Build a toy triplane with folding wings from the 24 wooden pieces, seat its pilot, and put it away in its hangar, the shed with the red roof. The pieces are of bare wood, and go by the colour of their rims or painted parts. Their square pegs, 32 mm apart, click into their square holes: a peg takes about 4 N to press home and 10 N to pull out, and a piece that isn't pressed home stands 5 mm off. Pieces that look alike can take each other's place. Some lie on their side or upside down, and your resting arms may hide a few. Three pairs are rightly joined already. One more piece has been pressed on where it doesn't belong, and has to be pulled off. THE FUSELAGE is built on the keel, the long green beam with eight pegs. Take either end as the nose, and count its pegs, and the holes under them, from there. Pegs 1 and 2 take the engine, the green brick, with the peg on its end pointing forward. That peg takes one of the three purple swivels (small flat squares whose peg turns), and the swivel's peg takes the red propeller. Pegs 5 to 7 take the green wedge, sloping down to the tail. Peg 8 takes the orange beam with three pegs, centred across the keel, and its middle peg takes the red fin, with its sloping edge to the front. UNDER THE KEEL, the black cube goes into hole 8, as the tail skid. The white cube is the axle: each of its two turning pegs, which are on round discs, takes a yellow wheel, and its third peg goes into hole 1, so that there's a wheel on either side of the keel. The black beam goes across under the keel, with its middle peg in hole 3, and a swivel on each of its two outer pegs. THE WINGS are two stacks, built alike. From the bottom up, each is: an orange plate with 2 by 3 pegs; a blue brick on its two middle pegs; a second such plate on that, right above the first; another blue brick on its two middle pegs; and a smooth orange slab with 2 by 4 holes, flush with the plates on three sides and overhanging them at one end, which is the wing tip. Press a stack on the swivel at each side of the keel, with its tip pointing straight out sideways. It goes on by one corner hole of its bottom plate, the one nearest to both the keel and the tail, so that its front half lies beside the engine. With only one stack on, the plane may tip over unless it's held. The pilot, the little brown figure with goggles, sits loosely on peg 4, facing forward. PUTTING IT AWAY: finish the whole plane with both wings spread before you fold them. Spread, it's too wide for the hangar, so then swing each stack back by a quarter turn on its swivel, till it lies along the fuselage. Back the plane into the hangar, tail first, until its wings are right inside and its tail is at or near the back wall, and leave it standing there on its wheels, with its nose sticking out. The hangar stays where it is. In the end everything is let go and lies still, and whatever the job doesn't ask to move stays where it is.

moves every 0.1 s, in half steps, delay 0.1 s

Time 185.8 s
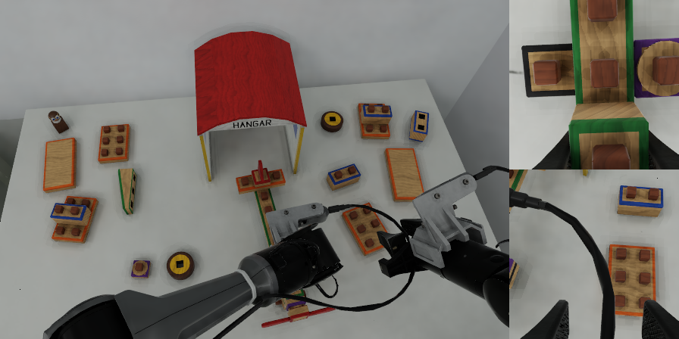C559 R552650307472576559590500543042 L512678297495599515598501522031

L500492502
L500494502
hold
hold
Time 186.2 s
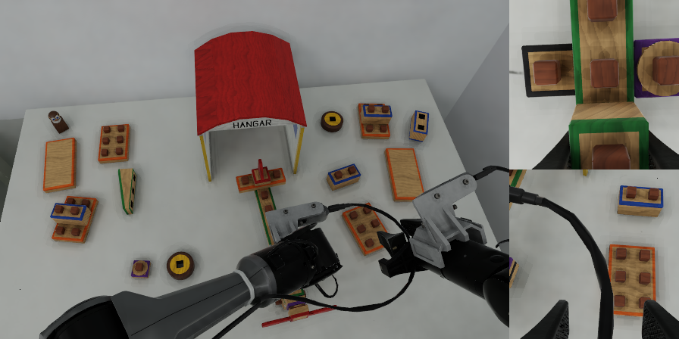C559 R552650307472576559590500543042 L512678297496599515598500522031

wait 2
L500502500
L502504502500502500490
L502506502
L500508502
L500506500
L498506500
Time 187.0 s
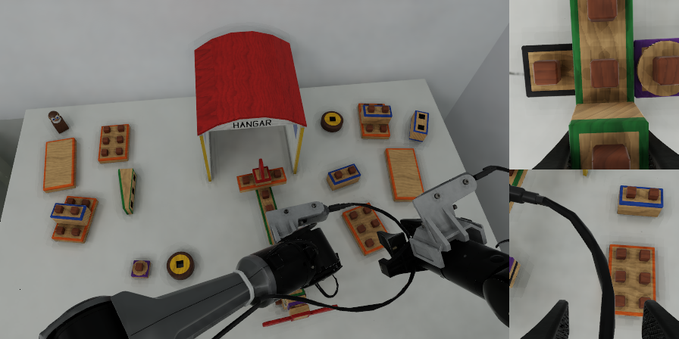C559 R552650307472576559590500543042 L512678297497599515598500522031

L498506502
L498506502
L500504502
L500504502
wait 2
L500506500
L502506500
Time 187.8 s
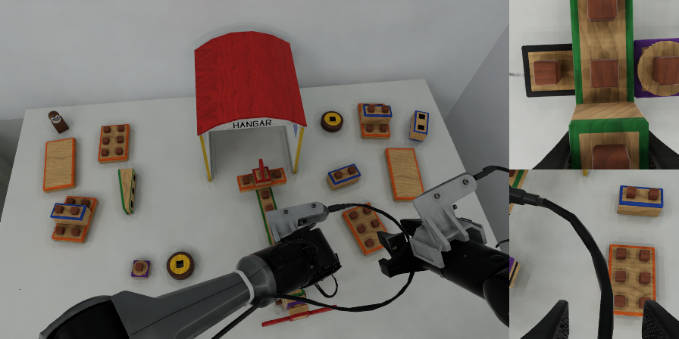C559 R552650307472576559590500543042 L512678297497599515598500522031

L502506500
L500506500
L500506500
L500506500
